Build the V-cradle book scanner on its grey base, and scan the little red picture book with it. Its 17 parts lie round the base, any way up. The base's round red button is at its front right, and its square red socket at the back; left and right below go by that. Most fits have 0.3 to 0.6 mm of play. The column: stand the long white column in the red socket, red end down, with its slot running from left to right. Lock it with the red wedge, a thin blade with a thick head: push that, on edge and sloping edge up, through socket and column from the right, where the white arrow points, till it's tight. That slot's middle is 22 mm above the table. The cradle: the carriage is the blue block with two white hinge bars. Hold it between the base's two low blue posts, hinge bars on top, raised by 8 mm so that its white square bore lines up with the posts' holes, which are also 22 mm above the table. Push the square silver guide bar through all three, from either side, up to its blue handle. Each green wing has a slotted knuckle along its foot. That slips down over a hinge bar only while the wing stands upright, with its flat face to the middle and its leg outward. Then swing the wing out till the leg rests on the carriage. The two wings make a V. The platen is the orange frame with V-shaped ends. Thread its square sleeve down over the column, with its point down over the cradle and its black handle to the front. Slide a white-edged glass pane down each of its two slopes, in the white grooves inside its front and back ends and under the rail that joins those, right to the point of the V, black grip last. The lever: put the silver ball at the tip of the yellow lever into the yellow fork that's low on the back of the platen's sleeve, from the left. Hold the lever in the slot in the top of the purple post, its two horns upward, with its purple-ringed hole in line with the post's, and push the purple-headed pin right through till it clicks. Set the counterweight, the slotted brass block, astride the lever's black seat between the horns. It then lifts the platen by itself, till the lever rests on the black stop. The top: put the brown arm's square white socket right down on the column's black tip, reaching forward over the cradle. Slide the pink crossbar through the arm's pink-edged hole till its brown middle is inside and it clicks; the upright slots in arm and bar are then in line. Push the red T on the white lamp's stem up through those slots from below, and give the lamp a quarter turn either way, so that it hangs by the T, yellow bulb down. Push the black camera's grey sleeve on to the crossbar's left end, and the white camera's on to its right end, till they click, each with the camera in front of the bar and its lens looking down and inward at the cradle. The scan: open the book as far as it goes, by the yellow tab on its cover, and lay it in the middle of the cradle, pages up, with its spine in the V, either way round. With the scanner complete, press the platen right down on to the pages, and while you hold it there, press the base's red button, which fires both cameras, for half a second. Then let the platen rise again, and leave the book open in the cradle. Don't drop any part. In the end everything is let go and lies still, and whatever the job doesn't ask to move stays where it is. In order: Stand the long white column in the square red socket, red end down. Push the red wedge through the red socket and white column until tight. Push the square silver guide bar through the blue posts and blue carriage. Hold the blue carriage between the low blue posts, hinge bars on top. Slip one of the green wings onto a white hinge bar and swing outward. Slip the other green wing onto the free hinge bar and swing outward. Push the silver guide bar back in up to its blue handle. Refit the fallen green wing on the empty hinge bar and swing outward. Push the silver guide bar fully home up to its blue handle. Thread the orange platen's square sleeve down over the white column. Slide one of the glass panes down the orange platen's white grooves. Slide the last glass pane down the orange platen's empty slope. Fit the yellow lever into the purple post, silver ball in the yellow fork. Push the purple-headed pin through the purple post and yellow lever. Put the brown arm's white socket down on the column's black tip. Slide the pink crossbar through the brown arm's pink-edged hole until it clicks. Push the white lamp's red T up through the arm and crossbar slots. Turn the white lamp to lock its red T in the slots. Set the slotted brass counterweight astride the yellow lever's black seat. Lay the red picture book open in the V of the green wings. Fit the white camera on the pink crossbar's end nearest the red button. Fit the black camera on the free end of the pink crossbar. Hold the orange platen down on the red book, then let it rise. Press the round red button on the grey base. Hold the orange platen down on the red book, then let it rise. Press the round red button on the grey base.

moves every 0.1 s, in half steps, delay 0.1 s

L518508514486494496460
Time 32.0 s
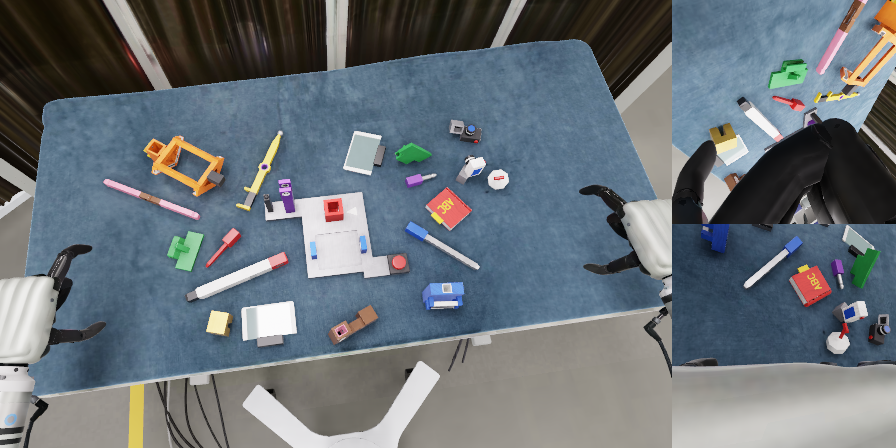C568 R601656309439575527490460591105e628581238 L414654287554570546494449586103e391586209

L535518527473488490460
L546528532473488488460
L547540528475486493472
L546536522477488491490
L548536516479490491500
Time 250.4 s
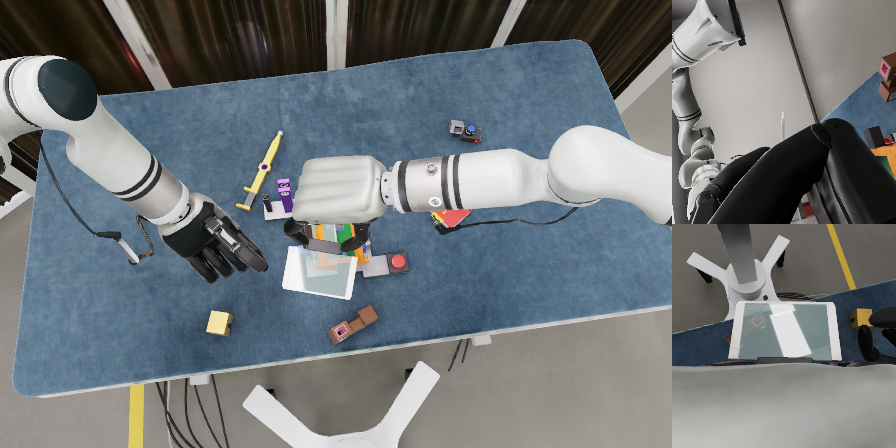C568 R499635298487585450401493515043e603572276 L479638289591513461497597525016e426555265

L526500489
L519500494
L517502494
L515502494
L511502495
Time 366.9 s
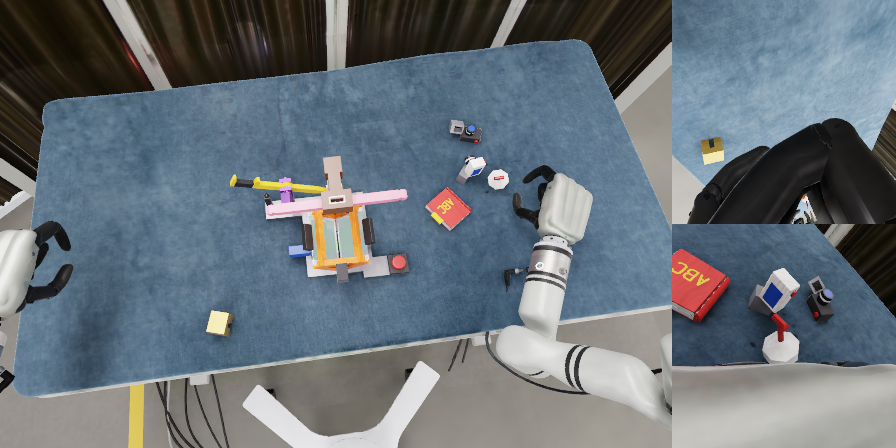C568 R588678338448552567548453574020e600624250 L408646297542583537497460592019e391567224

R492512497515518512500
R488514496511516509500
R492508497503508504500
R496502499
hold
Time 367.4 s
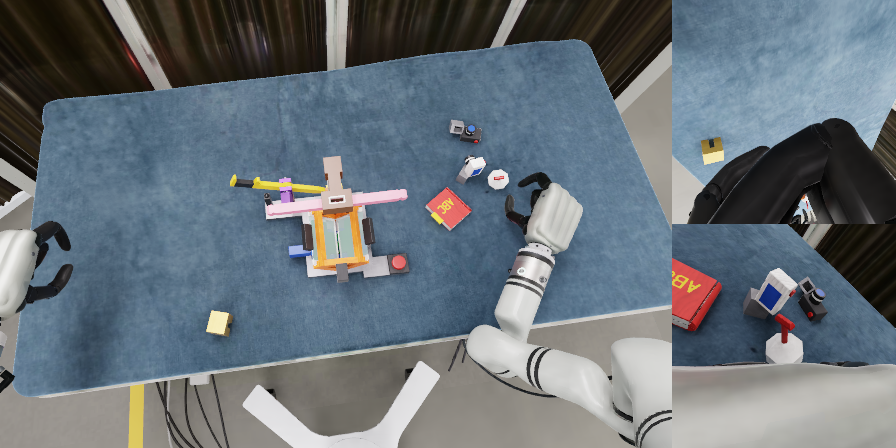C568 R586680338452543576559451565020e590630249 L408646297542583537497460592019e391567224

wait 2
R487502510
R478502517
R474502517
R480502514
R484502512
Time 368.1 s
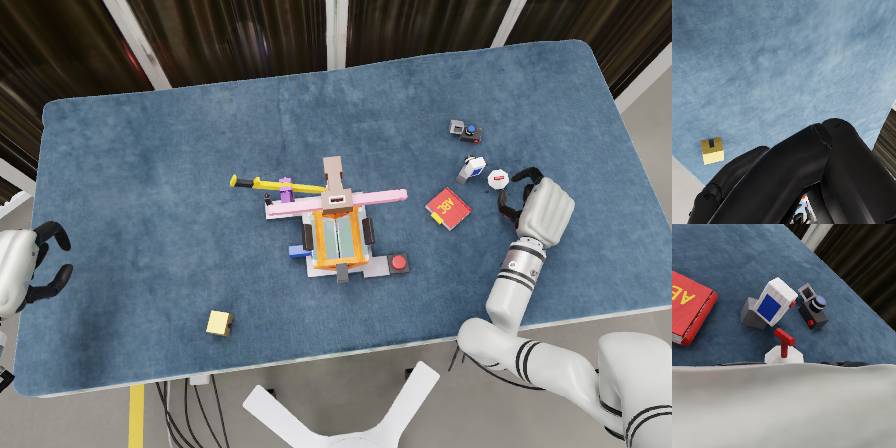C568 R583680341452543577559451564020e586631251 L408646297542583537497460592019e391567224

R484502512
R487502510
R489500507e492494517
R491500507e492492517
R488494513
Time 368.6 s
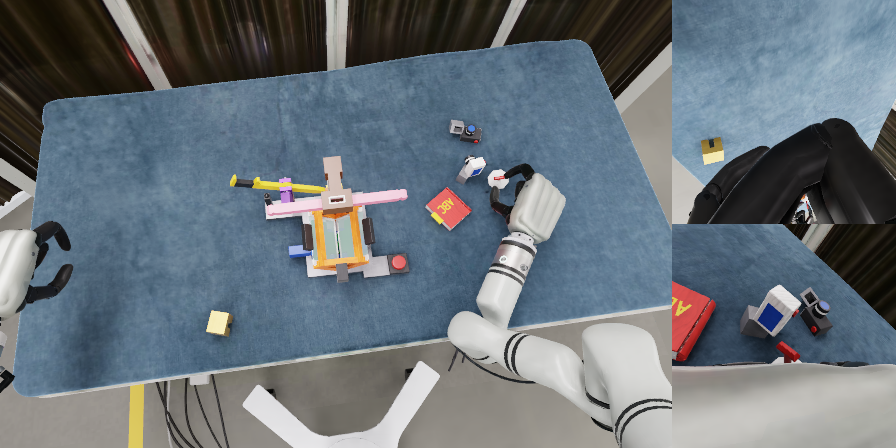C568 R580681343452543576560452564020e583631253 L408646297542583537497460592019e391567224

R493496509
R498500504
hold
hold
hold
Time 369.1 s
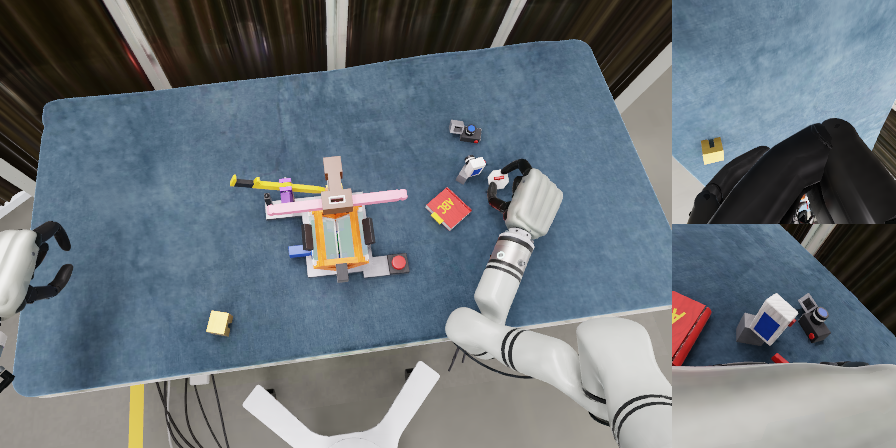C568 R579680344452543576559451564020e582630255 L408646297542583537497460592019e391567224

R498500500500500500483
R498500500500500500483
hold
hold
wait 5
R500482500498498498500 L509488495507514507531
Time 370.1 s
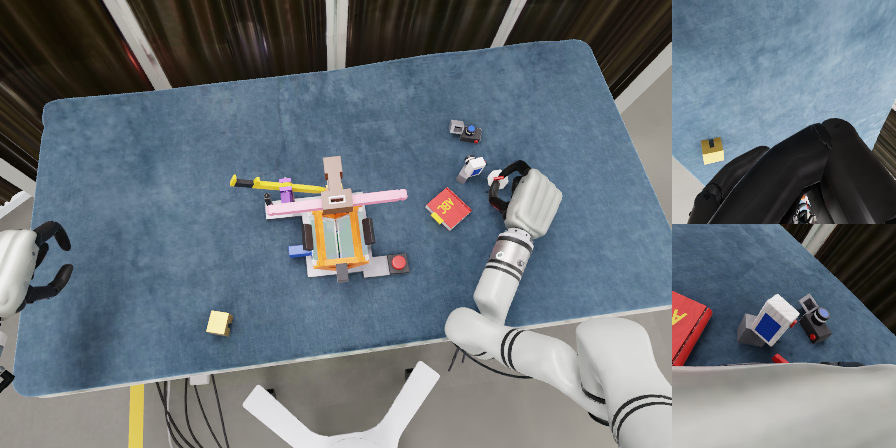C568 R579680344452543576559451565005e583629255 L408646297542583537497460592019e391567223

R500462500498494498500 L519476492514526514531
R509460495493484495500 L530476484518530516515
R513470490487474490500 L539478481518530516500
R512468483485470490500 L547482478518530516500
R511466477483468488500 L551482476518532514500
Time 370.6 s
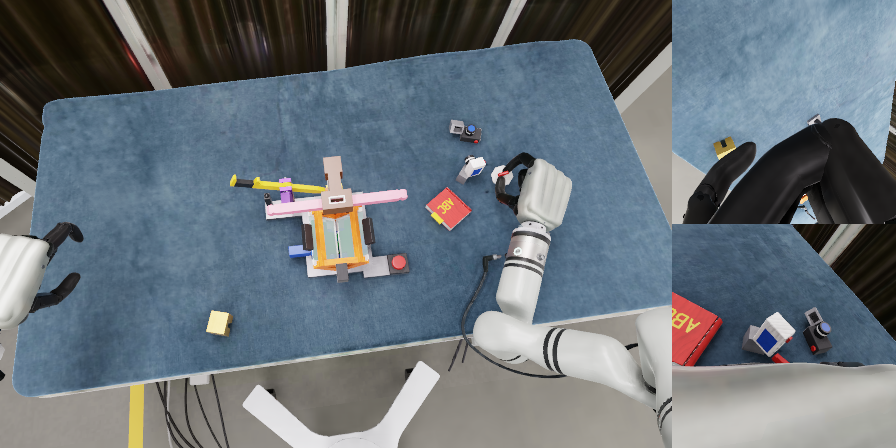C568 R579673343445551566547454575005e598621256 L415640294540583539523449583045e391569222

R506460472483468490500 L554486475518532514500
R504456468483468490500 L553486477518530514500
R496452465485466492500 L555488477521528513500
R493454463485466492500 L555488477521528513500
R485454458485466492500 L556490475521530513500
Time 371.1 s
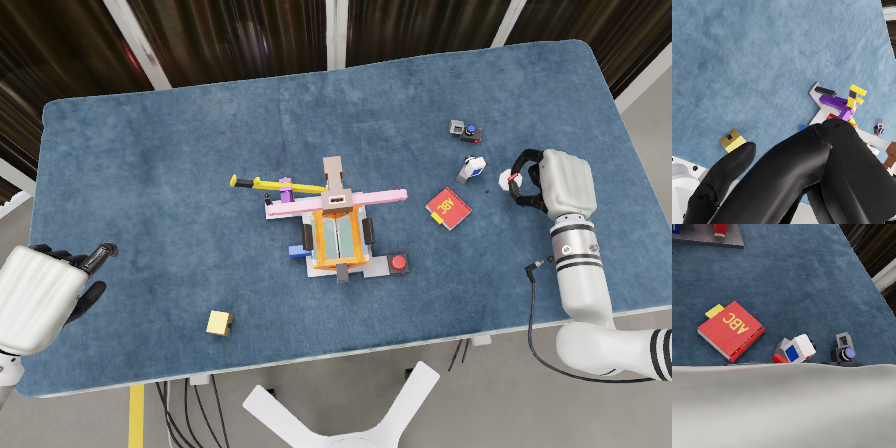C568 R578664336434563541521462590005e615600257 L427636289540581543548442565045e391573222

R479450457487466492500 L553488477522530515500
R471452458489468494500 L551490480520526515500
R467454459491470495500 L547492482521524513500
R476468471494478497500 L532496488513518508500
R473472472496478498500 L530494490513516508500
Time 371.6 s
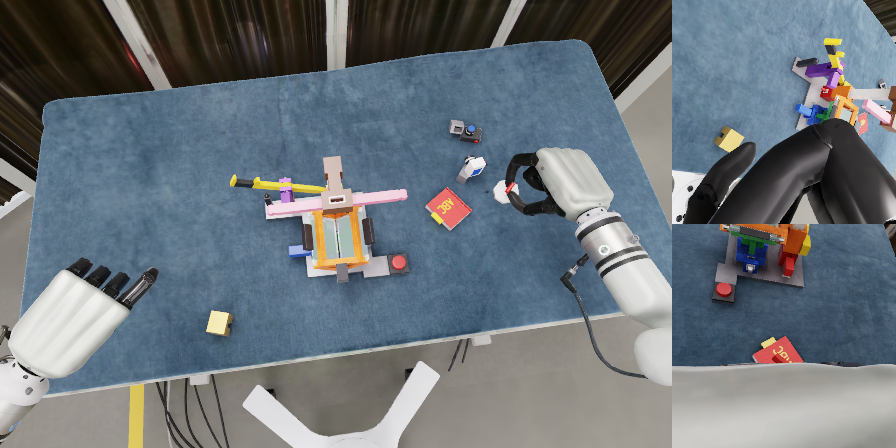C568 R569651325428569512490472596005e621575256 L441634284541578548570440538045e391577225

R462470463496474498500 L532492490519518511500
R462468467496476498500 L532494488515518508500
R462472469498478498500 L530496490515518510500
R454470468500476500500 L529496492517518510500
R450470467498476502500 L529494492517518510500
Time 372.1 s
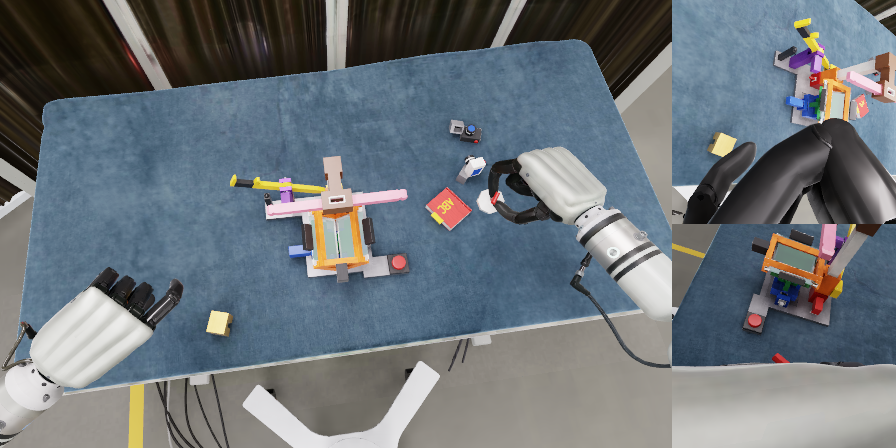C568 R559644317428569495469475592005e620565256 L449632281541574553580442519045e392578228

R450474469500478500500 L527494491517516510500
R446476467502476500500 L525496491517516510500
R442476466502474500500 L527498491517518510500
R468486482502486500500 L517498496509510505500
R466486483502486500500 L515498496509510505500
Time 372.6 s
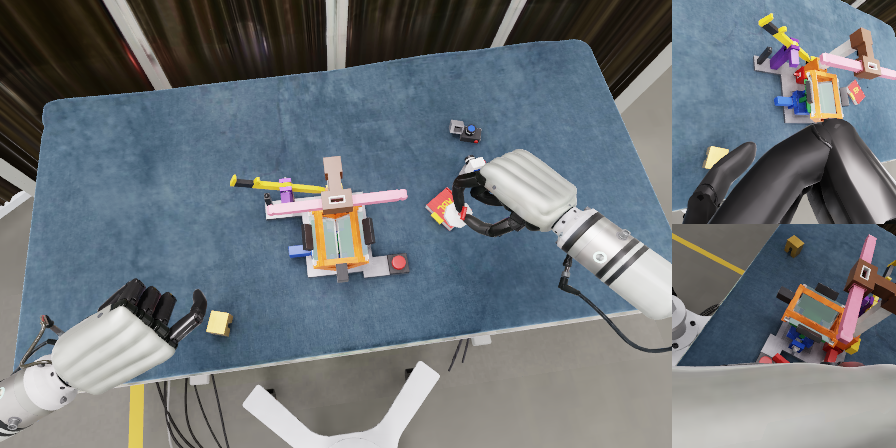C568 R545637309430568481451473583005e618560257 L455631280543570557586449499045e393579231

R451484475502480502500 L519498494515514510500
R435478469504476502500 L523498495517518510500
R462488483502486500500 L515498496509510507500
R458488480502486502500 L514498498511510507500
R447488477504480502500 L517500496515514510500
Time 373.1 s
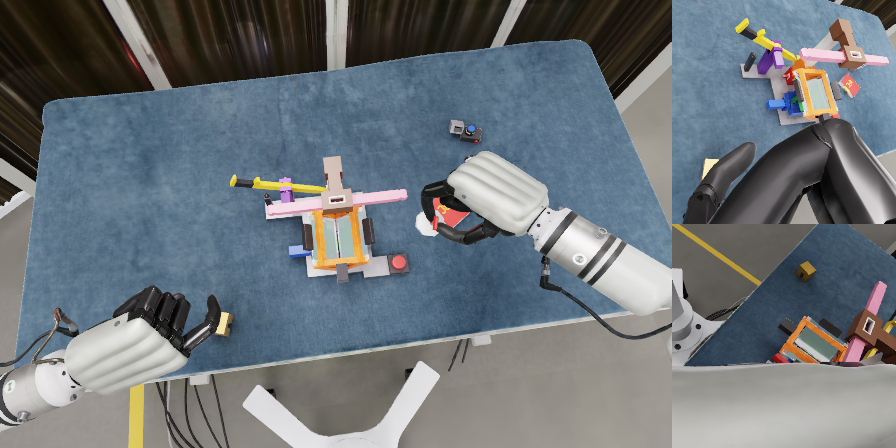C568 R534634304433568472440471574005e616559260 L459631279544567560588455485045e395579234

R431484471505476505500 L519500496517516510500
R460492483504486502500 L513500496509510505500
R460494483502484502500 L512500498511510507500
R444494479504478502500 L516500498517514510500
R431490475506476503500 L518500498517518510500
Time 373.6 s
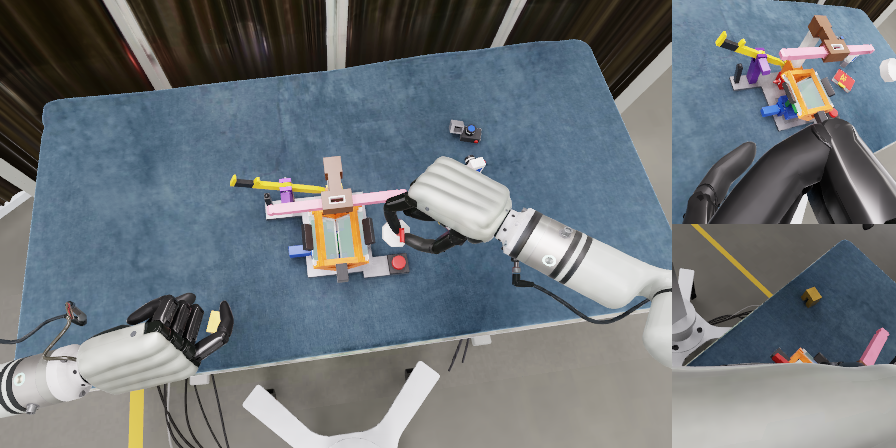C568 R521631299436568464429467562005e613560264 L463630278546563563589465471045e396578238

R431492475506476503500 L519500496517518512500
R431494475506474503500 L519500496519518512500
R438498478506476501500 L516500498519516511500
R439500476508474501500 L516500500519516511500
R435504471508470503500 L516502500521518513500
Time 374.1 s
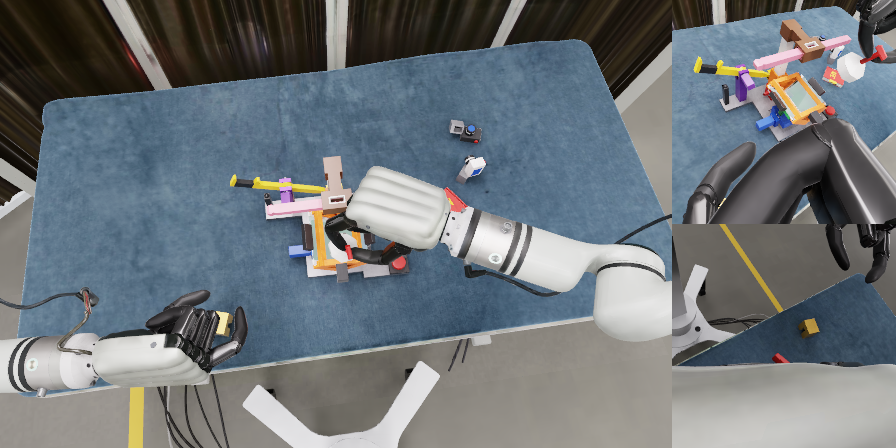C568 R504629293444569454418462543005e605564273 L468630277549557566586480453045e399575243

R447504477506476503500 L512502500517516510500
R455510472508476501500 L514502500519518512500
R458514464508472501500 L516500500522520515500
R469512472504480501500 L512500502517514510500
R489506491502494498500 L512502504517516510500
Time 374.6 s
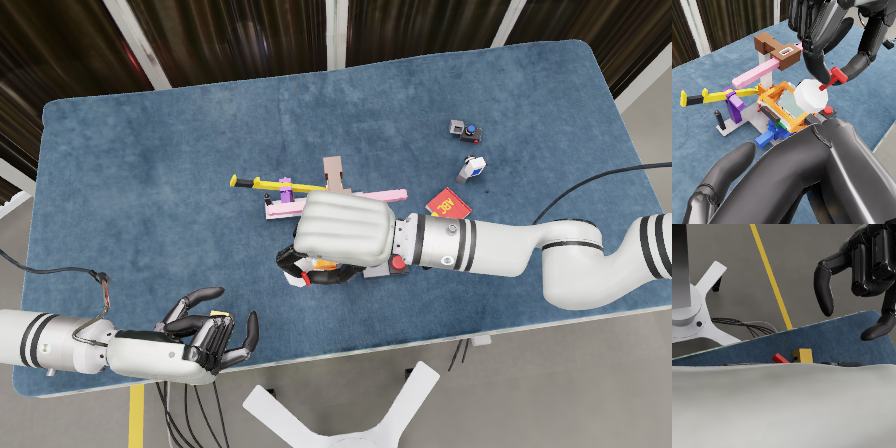C568 R491631285454571447411458521005e596568280 L472630277554551567579498438045e402572248

L516504502522522515500
L520504505528524516500
L518506504528524516500
L517506506526524517500
L517504508526524517500
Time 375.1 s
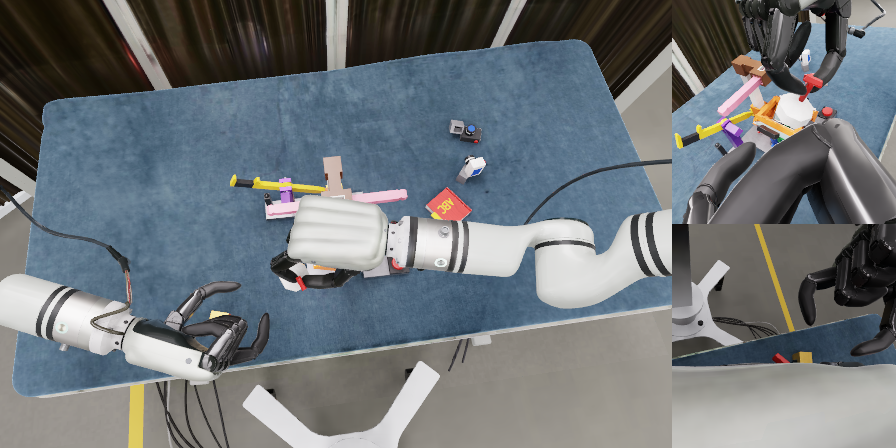C568 R491632284455572446411459519005e595568281 L476632278561544566564521426045e407568253

L515504510526522516500
L513506508523518513500
L509506507517514512500e531474522
L509504505515514510500e535472523
L509504507515514510500
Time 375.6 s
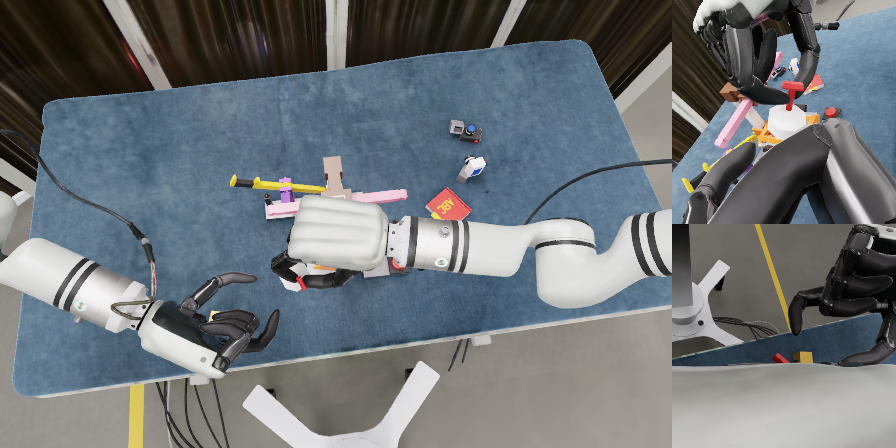C568 R491632284456572446411459519005e595568281 L480633280567539563548543423045e413561258

L509506509517514512500
L505506507513510510500
L500502502506504503500
Le509496505
Le509496505
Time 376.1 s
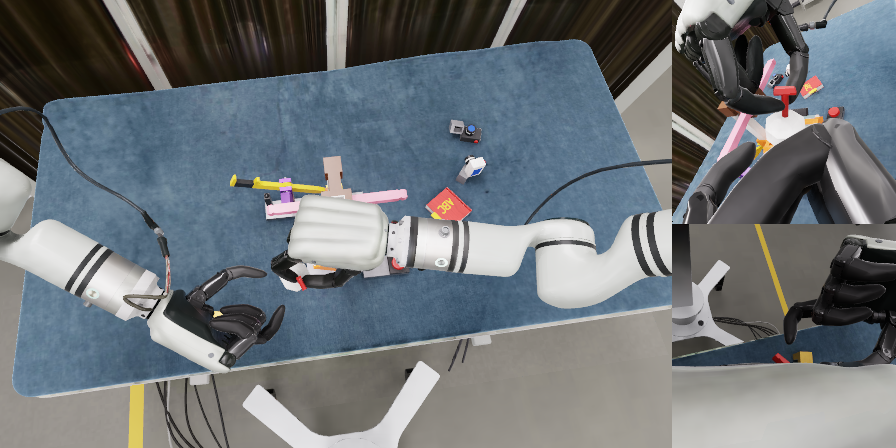C568 R491632284456572446411459519005e595568281 L482634281569537562539553425045e417558261

hold
hold
hold
hold
hold
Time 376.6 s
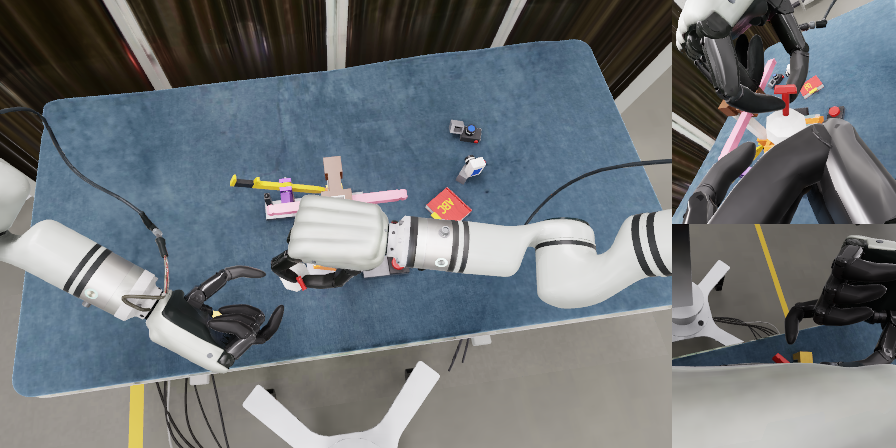C568 R491632284456572446411459519005e595568281 L482634281569537562539553425045e418558261

hold
hold
L513506508498498498500
L522510515499496496500
L522510515499496496500
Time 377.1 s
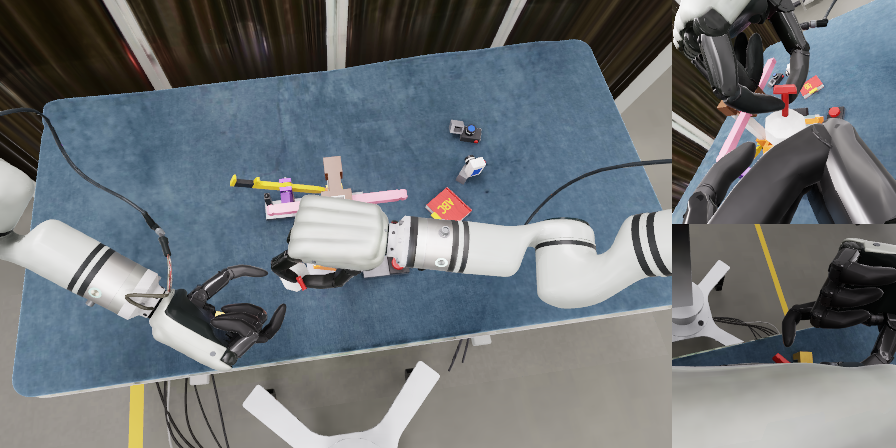C568 R491632284456572446411459519005e595568281 L482634282569537562539552425045e419558262

L518508514
L515506512
L515504510
L513504510
L509504509e517506510
